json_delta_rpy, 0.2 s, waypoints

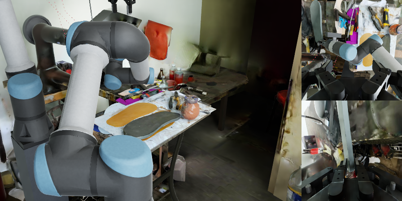R 433 514 64, 2 73 -69, -2 -69 -73, 16. L 451 297 438, 0 0 -100, 10 -99 0, 85. Camera -329 -755 596, 61 68 -40, 74 -67 0

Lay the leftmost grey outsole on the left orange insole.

{"right": {"position": {"x": 4.1, "y": 3.0, "z": 25.3}, "rotation": {"roll": 0.6, "pitch": -0.3, "yaw": -0.1}, "grip": 0.00}, "left": {"position": {"x": -0.1, "y": 0.2, "z": 0.1}}}
